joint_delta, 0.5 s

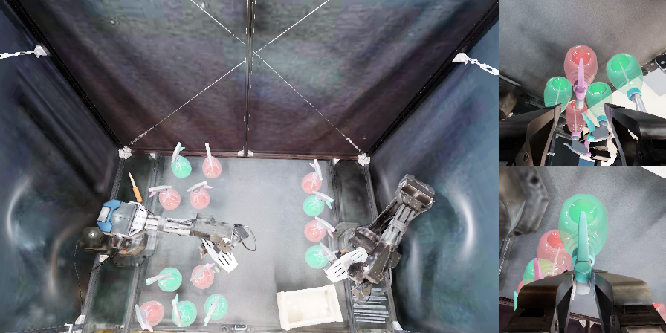R joints 55 -34 38 -21 94 -66, -72 -315 203, 33 21 -92, -50 87 2, 11. L joints -6 12 -12 -17 104 -50, -105 117 223, -25 29 -92, -76 -66 0, 51. Camera -229 8 1245, 44 -2 -90, 2 -100 3

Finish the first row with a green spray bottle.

R504504506503502503489 L499487511499500511502
